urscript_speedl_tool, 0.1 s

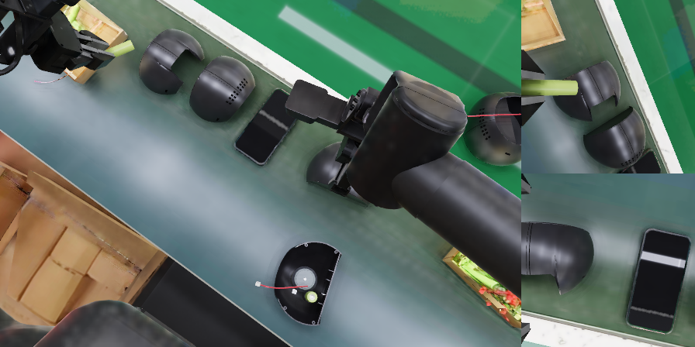R 143 734 204, -8 100 3, 39 0 92, 106. L -265 689 371, 43 87 25, 48 2 -88, 16. Camera 833, 0 97 23, 100 0 0

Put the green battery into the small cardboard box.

speedl(in_tool([0.000, 0.004, -0.001, 0.00, 0.00, 0.00]), a=5) # right
rq_move(0) # right
speedl(in_tool([-0.053, -0.110, -0.010, 0.16, -0.06, -0.35]), a=5) # left
rq_move(255) # left
